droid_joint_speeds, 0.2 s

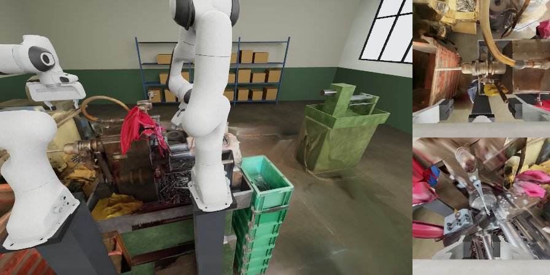R joints 51 -4 -43 -158 62 141 -66, 358 -192 155, -2 60 -80, 91 -33 -27, 26. L joints 0 -39 0 -159 0 120 45, 326 307 320, -1 0 -100, 0 -100 0, 78. Camera -572 -175 570, 86 -19 -47, -22 -98 0

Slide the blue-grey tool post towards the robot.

[-0.15, 1.03, 0.17, 0.50, 0.70, -1.05, -1.50, 0.80, 0.00, 0.00, 0.00, 0.00, 0.00, 0.00, 0.00, 0.00]
